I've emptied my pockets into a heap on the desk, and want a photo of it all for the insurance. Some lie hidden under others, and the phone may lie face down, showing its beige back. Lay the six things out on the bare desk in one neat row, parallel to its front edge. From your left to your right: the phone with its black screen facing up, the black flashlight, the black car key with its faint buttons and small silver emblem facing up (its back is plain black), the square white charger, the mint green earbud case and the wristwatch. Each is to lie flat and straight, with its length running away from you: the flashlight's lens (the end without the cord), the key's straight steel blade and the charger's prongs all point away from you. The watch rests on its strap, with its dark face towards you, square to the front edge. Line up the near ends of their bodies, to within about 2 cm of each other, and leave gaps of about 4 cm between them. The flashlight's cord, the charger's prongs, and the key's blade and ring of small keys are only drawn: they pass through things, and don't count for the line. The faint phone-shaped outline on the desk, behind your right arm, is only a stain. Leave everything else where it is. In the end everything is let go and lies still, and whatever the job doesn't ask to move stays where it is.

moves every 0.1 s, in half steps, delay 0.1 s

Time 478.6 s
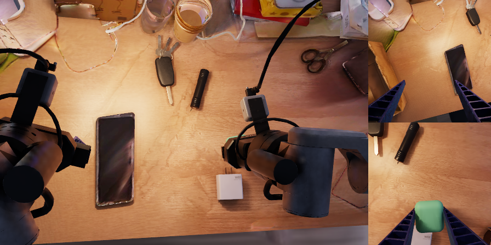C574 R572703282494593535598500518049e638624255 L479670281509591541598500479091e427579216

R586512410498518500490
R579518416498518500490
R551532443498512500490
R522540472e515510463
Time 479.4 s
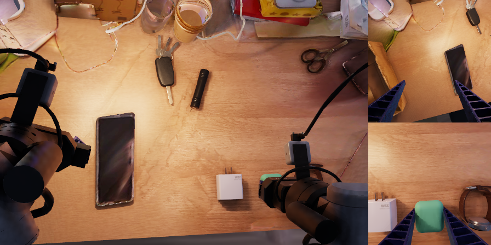C574 R591710265499593535600500504049e653624238 L479670281509591541598500479091e427579216

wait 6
R500510500
R500518502
R500518504500502500490
R502514502
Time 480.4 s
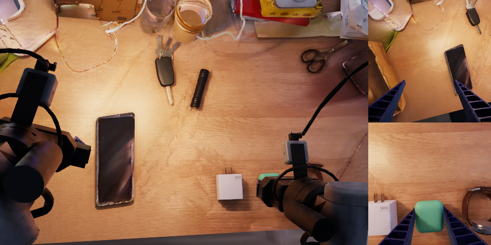C574 R590712265499594535600500503049e653625238 L479670281509591541598500479091e427579216

R502506500498500500520
R502502500498500500520
R502500502500500500517
hold
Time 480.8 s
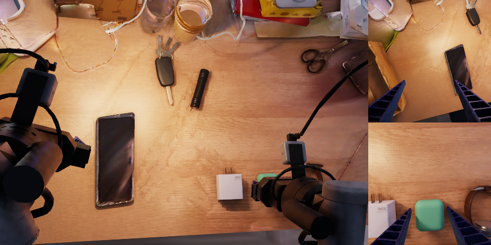C574 R590714265498594534600501503067e652625238 L479670281509591541598500479091e427580216

hold
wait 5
R500476500 L521510508498502500495
R500454500 L544518516496502500495
R511430515502496500500 L577530531494502501491
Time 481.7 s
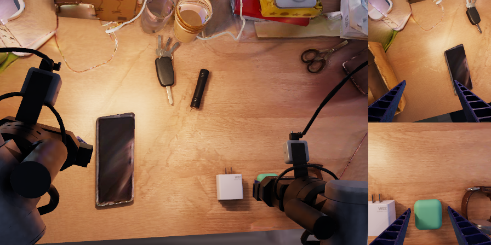C574 R591711265499594534600500503068e654623239 L481672281508592539598500478088e428586219

R526418526504492502500 L594538540492504503493
R542414542506486501508 L608542542490504501489
R549416548506482501508 L606544542490504503492
R556414559508482501511e555388483 L606546542490504503488
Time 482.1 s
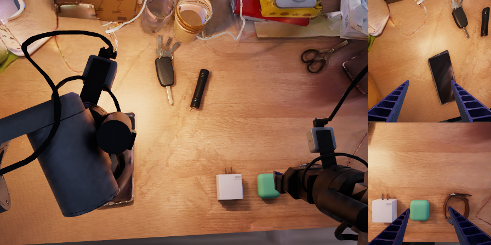C574 R597695271496593536599501511073e661610240 L500680288508594533597500476076e439611234

R558414559508482501507e547380470 L604546543490504503492e606564579
R557418557508484501509 L604546543490502503488
R555422553508484501506 L604548541488502503492
R544440542506488501505 L602548543488504505488
